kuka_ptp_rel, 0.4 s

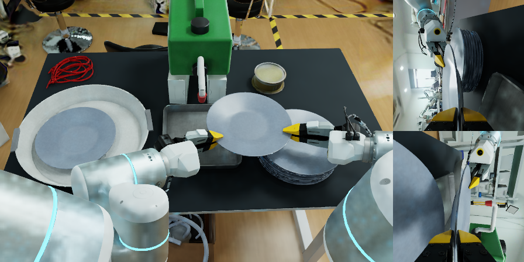R joints -88 102 -48 118 -11 43 -128, 637 -238 122, 29 92 -26, 7 25 97, 3. L joints 45 70 72 129 35 119 113, 616 -44 124, 46 -84 -28, -15 23 -96, 3. Camera 57 38 845, 63 -2 -78, -2 -100 1

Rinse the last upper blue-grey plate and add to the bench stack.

R: PTP_REL {A1 -1.44, A2 0.45, A3 0.07, A4 -2.80, A5 0.81, A6 -4.67, A7 -0.11}
R: GRIP(0.0)
L: PTP_REL {A1 -4.91, A2 -4.45, A3 3.77, A4 -0.97, A5 -0.86, A6 6.08, A7 -0.75}
L: GRIP(0.0)
